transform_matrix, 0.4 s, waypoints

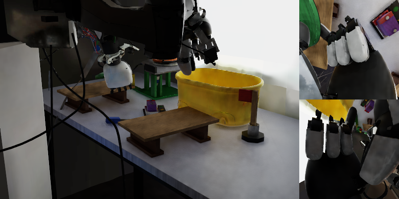R 315 -179 212, -16 31 -94, -88 -48 -1, 39, tips 33 106 75, 35 42 81, 22 77 10, 38 76 -3, 52 74 -17. L 305 203 126, 11 93 -35, 12 -36 -93, 12, tips 33 -87 71, 34 -48 74, 21 -71 12, 36 -70 -1, 51 -70 -13. Camera -400 -886 438, 60 74 -30, 78 -63 0
right matrix: 0.455 -0.875 -0.163 0.315 -0.820 -0.483 0.306 -0.179 -0.347 -0.005 -0.938 0.212; gripper: 0.039; thumb: 0.033 0.106 0.075; index: 0.035 0.042 0.081; middle: 0.022 0.077 0.010; ring: 0.038 0.076 -0.003; little: 0.052 0.074 -0.017
left matrix: 0.987 0.116 0.112 0.305 -0.064 -0.359 0.931 0.203 0.148 -0.926 -0.347 0.126; gripper: 0.012; thumb: 0.033 -0.087 0.071; index: 0.034 -0.048 0.074; middle: 0.021 -0.071 0.012; ring: 0.036 -0.070 -0.001; little: 0.051 -0.070 -0.013

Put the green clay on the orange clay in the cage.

right matrix: 0.455 -0.875 -0.163 0.315 -0.820 -0.483 0.306 -0.179 -0.347 -0.006 -0.938 0.212; gripper: 0.045; thumb: 0.033 0.105 0.075
left matrix: 0.829 0.219 0.514 0.346 -0.381 -0.451 0.807 0.245 0.408 -0.865 -0.290 0.150; gripper: 0.000
